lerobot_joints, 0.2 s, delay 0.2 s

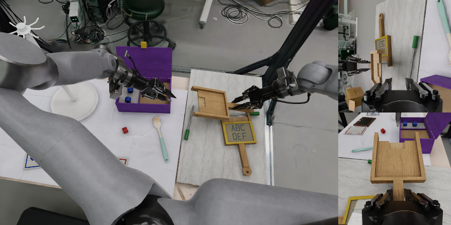R joints 34 55 -103 78 68 14 -45, 480 -12 91, -12 75 -65, 99 16 0, 22. L joints 122 37 -46 -85 43 -45 -41, 449 231 142, 6 -78 -62, -9 61 -79, 28. Camera 6 173 872, 46 7 -88, 15 -99 0
{"right_j1.pos": 34.5, "right_j2.pos": 55.4, "right_j3.pos": -103.4, "right_j4.pos": 77.9, "right_j5.pos": 67.8, "right_j6.pos": 13.7, "right_j7.pos": -45.3, "right_grip.pos": 25, "left_j1.pos": 121.9, "left_j2.pos": 36.5, "left_j3.pos": -45.9, "left_j4.pos": -84.7, "left_j5.pos": 42.5, "left_j6.pos": -45.2, "left_j7.pos": -40.9, "left_grip.pos": 32}

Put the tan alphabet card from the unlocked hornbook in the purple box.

{"right_j1.pos": 32.5, "right_j2.pos": 53.6, "right_j3.pos": -100.9, "right_j4.pos": 78.4, "right_j5.pos": 66.3, "right_j6.pos": 15.6, "right_j7.pos": -47.0, "right_grip.pos": 0, "left_j1.pos": 119.1, "left_j2.pos": 29.0, "left_j3.pos": -39.8, "left_j4.pos": -94.6, "left_j5.pos": 34.7, "left_j6.pos": -30.0, "left_j7.pos": -41.4, "left_grip.pos": 25}
